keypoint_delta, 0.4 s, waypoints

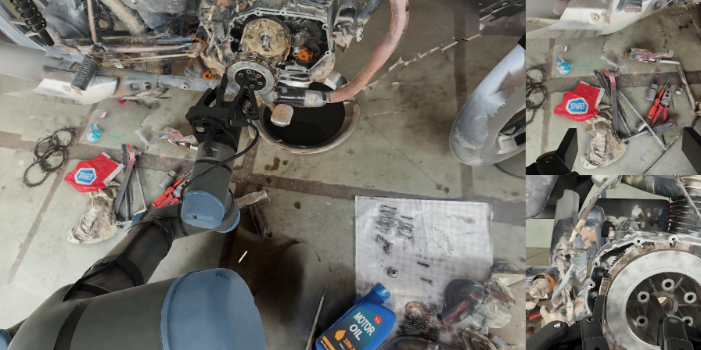R -127 532 461, 16 1 99, 99 0 -16, 39. L -608 443 283, 9 86 50, 97 4 -24, 88. Camera 971, -11 91 40, 99 12 0

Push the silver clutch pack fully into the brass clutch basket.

R515526555539497495462497507
